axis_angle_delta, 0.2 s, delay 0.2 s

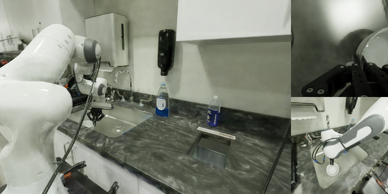R 490 411 -88, -27 3 -96, -85 47 25, 6. Camera -100 -441 395, 80 54 -27, 56 -83 0

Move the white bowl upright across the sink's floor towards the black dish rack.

position: 0.5 0.3 -1.5; rotation: -0.66 0.69 -0.29 2.1; gripper: 0.0
